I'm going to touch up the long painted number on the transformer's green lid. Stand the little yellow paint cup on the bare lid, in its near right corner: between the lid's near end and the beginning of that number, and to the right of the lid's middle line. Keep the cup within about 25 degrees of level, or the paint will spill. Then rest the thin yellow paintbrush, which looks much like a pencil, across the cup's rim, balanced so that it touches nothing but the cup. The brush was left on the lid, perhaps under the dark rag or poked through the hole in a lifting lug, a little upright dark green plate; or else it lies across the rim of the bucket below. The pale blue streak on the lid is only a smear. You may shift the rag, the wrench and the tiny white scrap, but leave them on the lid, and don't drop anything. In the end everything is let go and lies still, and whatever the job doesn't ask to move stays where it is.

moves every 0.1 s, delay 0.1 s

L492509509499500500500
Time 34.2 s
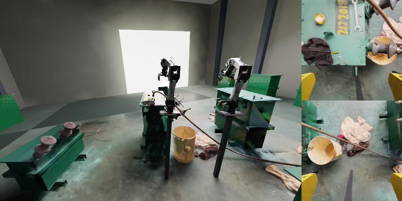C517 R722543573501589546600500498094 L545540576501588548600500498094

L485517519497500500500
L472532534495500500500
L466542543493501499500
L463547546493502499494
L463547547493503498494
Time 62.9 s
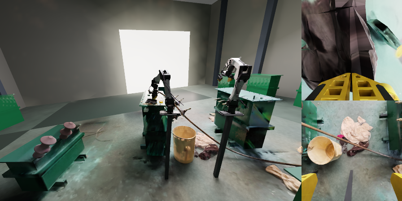C517 R722543573501589545600500498094 L515604594489599502566505575000

L497438512506500499500
L495430515508500500500
L493429520508501501500
L493434524507501500500
L491451540512504503500
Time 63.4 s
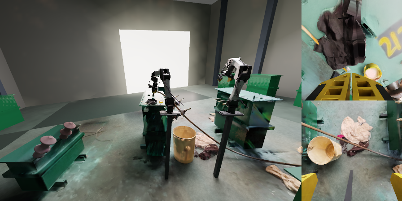C517 R722543573501589545600500498094 L515578598490599503566504575000

L490468553517506506500
L491483558517508507500
L494489563518510508500
L497502558515510507500
L496511552512509506500
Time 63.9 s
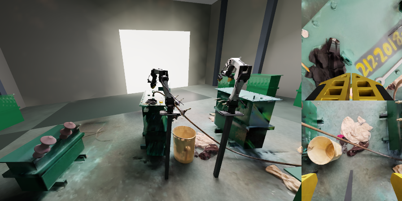C517 R722543573501589545600500498094 L510573619482595525570494571000

L497522539505507504500
L497529530500505501500
L498533523498504500500
L498534521499503500500
L499531519500503500500
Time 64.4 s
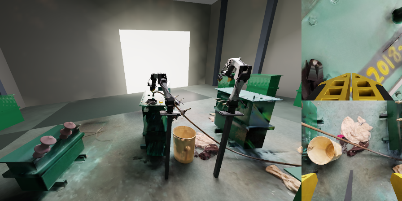C517 R722543573501589545600500498094 L508590633482594528573494568000

L500529518499503500500
L500523515
L500517514
L500507513502502501500
L500502511
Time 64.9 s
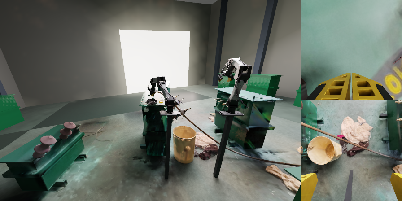C517 R722543573501589545600500498094 L508603637483596524574496567000

L500500510
L500499508
L499496508
L500493508
L500493506
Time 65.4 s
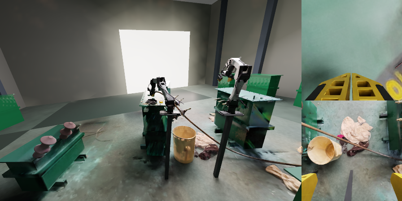C517 R722543573501589545600500498094 L508606638484596524574496567000

L500493506
L500493506
L500493506
L500494506
L501496504
L501499501
L501500500
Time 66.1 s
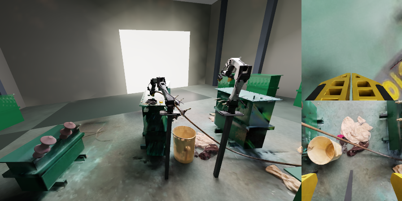C517 R722543573501589545600500498094 L508604640483595527575495566000

hold
hold
L496491491
L492481483
L486470464
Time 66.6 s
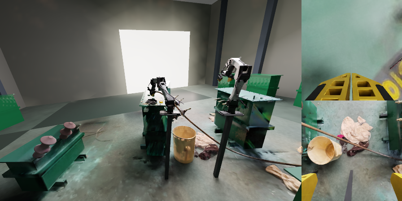C517 R722543573501589545600500498094 L508606638484596524575496565000

L480450450
L472443439505499501500
L469448434507499501500
L474468428504500500500
L480485426
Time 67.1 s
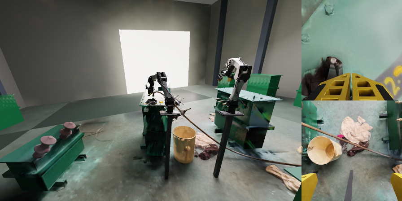C517 R722543573501589545600500498094 L498594615481595524574497567000

L486494433500496497514
L490496440500491496508
L494494455500480494513
L496494464499471492507
L498496467497464491517
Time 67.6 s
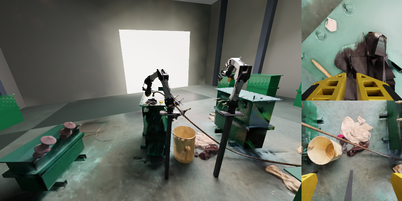C517 R722543573501589545600500498094 L493596593484597517564497577016

L497497467496459491512
L493497469496456492517
L490498472496455493512
L490501478497461495511
L492503481497468496506
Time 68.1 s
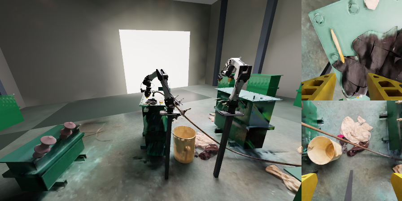C517 R722543573501589545600500498094 L493596583491600503527500596040

L495501487499478497500
L495498491500486499500
L496497494500491500500
L497497494500493500500
L497497494500494500500
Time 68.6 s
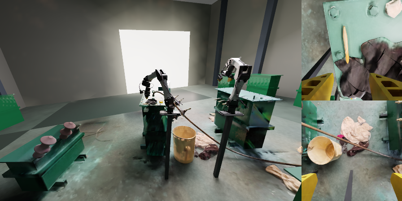C517 R722543573501589545600500498094 L492598580493600500508501600044

L497497494500495500500
L498497495500496500500
L499497496
L500497498
L500497499
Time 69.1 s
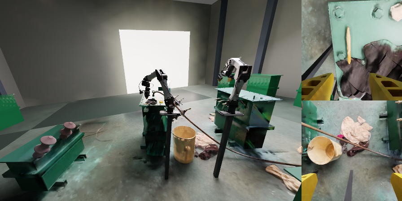C517 R722543573501589545600500498094 L491598579493600499503501600044

L500497499
L500497499
L500497499
L500498499
L500498500
L500498500
L500498500
L500498500
L500498500
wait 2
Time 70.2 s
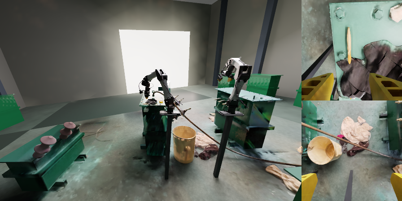C517 R722543573501589545600500498094 L491597579493600500503501600044

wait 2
L493503497499500495500
L485506494499499490500
L485522499501499491489
L493544505501501493489
L505553506499503493488
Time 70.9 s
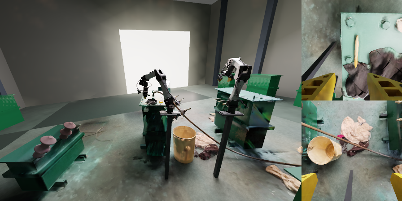C517 R722543573501589545600500498094 L485596576495600500499500600037

L512554502497503492494
L511547501497502493495
L510541501498502494500
L509535500498502494500
L509532500498502494500
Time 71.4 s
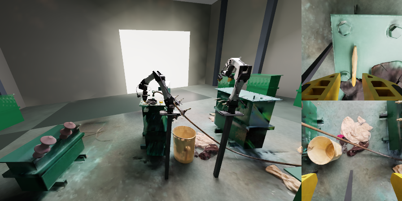C517 R722543573501589545600500498094 L485609576497600500500500600026

L508529500498502494500
L509528500497502494500
L509525500497502494500
L509523500498502495500
L508521501498502495500
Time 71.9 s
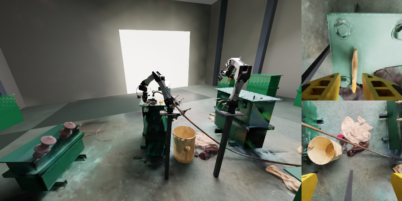C517 R722543573501589545600500498094 L485611576498600500500500600026

L509521500498502495500
L509520501498502495500
L508517500498502496500
L505510500499501497500
L502504501
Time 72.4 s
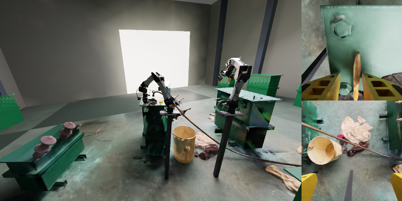C517 R722543573501589545600500498094 L487616576501600498501502600026

L502502502
L501502502
L501502502
L501502502
L501502502
L501502501
L501502501
L501501501
L501502501
L501502501
L501502501
L501501501
L501502501
L501502501
L501501501
L501501501
L501501503500500500494
L501500506500500500495
L501500504500500500477
L501500503499500500479
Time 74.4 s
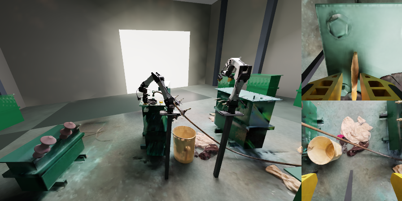C517 R722543573501589545600500498094 L487616578502600500502500600005

L500500499498500500495
hold
hold
hold
L491498499
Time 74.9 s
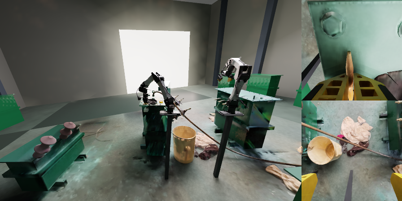C517 R722543573501589545600500498094 L487616578502600500502500600004

L482496499498499502497
L475495499499499503497
L472493498499499504497
L476493495499499504497
L482494494498499504497
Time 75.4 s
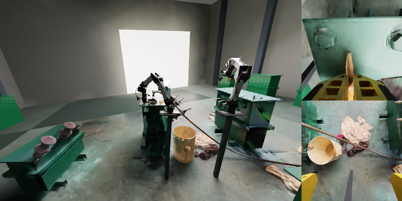C517 R722543573501589545600500498094 L484616580503600500503499600004

L487494493498499504497
L487494494498498504497
L487494493498498504497
L487494493498498504497
L489494494498498503497
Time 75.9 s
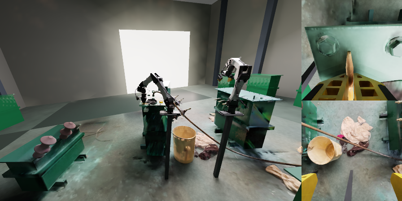C517 R722543573501589545600500498094 L482616579502600500503500600004

L492494496498499503497
L495495499
L498496500
L499497500
L500497500
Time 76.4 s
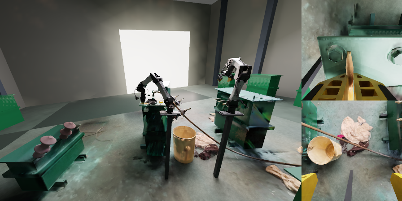C517 R722543573501589545600500498094 L479615578500600499502501600004

L500498501
L500498501
L501498501
L501498501
L501499501
L501498501
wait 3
L488496501501500501497
L476493501501500503497
L461495502502500503497
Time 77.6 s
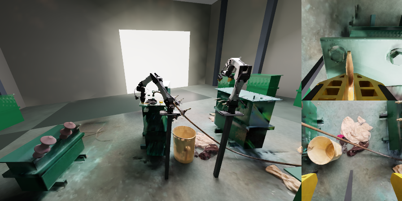C517 R722543573501589545600500498094 L478613579498600499502501600004

L453503498
L450510496499500500497
L450511497500501500497
L451508500
L451506500501502500497
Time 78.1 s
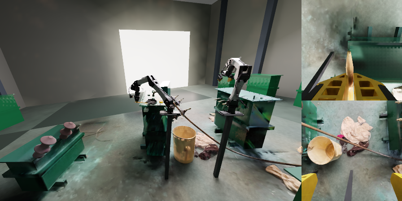C517 R722543573501589545600500498094 L457611579493600500500500600004

L472485497502511501497
L494465493502520502497
L521449497501529501497
L535434504504535503497
L554444512504537503497
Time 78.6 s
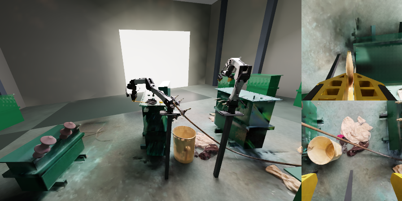C517 R722543573501589545600500498094 L452601576494600499521502598004

L571465522503537501497
L580490527500537498497
L582504525498535495497
L579505522498533495497
L577500522500531496497
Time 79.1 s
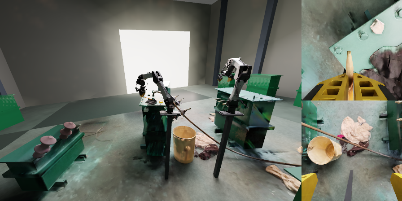C517 R722543573501589545600500498094 L479593583494600500560504580004

L577495523501531497497
L578495523502530497497
L579497522501530497497
L579499520500530496497
L578500519500529495497
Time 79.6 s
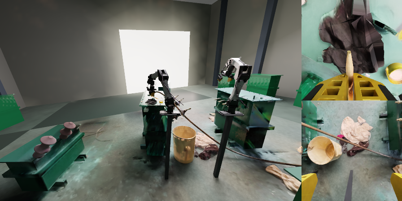C517 R722543573501589545600500498094 L511593593496600498587504548004

L577500518500529495497
L564499512499524495497
L552499508499519495497
L530499505500511496497
L515499504501505496497
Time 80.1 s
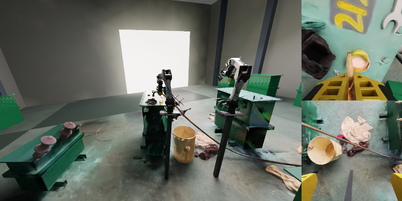C517 R722543573501589545600500498094 L536594600497600497599504516004

L508499503501502496497
L507499503501501496497
L507499502501501496497
L507500502501501496497
L507500501500501497497
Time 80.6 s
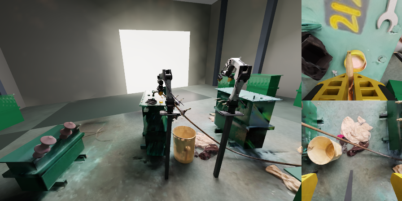C517 R722543573501589545600500498094 L538593601498600498599502514004

L505500501
L504500501
L502501501
L501502500
hold
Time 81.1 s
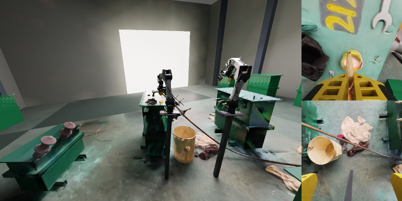C517 R722543573501589545600500498094 L539593601500600499599500513004

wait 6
L499512503
L499522507
L498532509
L499538507
L499536502
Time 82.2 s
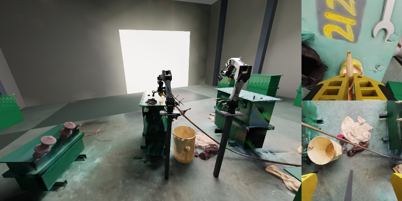C517 R722543573501589545600500498094 L539600605500600500599500513004

L499531500
L500523499
L500519498
L500516497
L500514496
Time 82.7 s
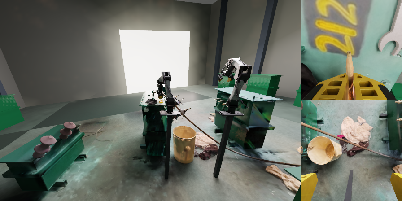C517 R722543573501589545600500498094 L538608607500600499599500513004

L500512495
L500510495
L500508495
L500508495
L500508495
L500508495
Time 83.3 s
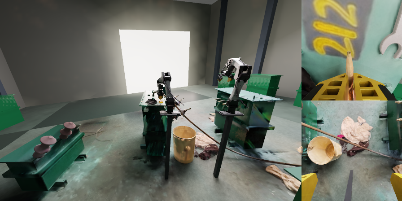C517 R722543573501589545600500498094 L538609607500600499599500513004

L500506495
L500503497
L500502498
L500502498
L500502498
L500501498500500500521
L500500498500500500521
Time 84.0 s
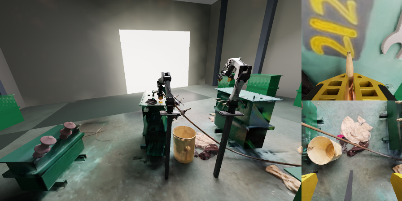C517 R722543573501589545600500498094 L539611606500600498599500513010

L500488499500500500515
L499475502
L499462503502500500507
L498451508505500501507
L499440505507500501527
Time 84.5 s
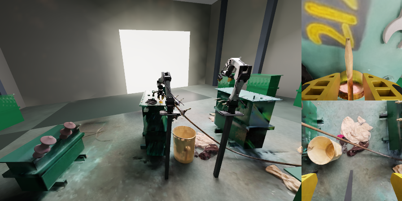C517 R722543573501589545600500498094 L539608603501600492599500513029

L499432500508500501524
L499433500510500501522
L498438504511500502511
L498455505510500501505
L498469505508500501500
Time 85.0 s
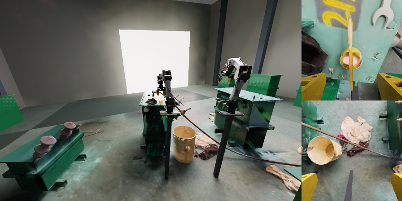C517 R722543573501589545600500498094 L540592601501600492599500513065

L498475504507500501500
L498476504507500501500
L498476504507500501500
L498475504507500501500
L498477504506500501500
L498484504505500501500
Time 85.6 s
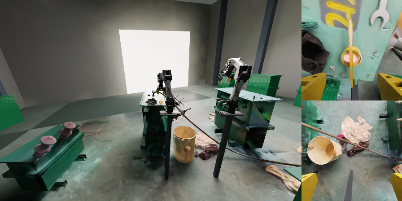C517 R722543573501589545600500498094 L539589601501600495599500513065

L499494502
hold
L500502499
L499502499
L499502500
L500502500
L500502500
L500502500
L500502500
L500502500
L500502500
L500502500
L500502500
L500502500
L500502500
L500502500
L500502500
L500502500
L500502500
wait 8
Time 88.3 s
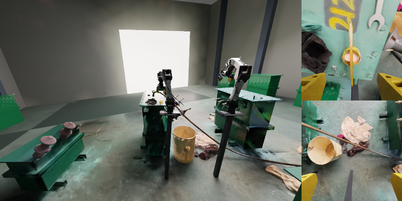C517 R722543573501589545600500498094 L539586602500600498599500513065

done
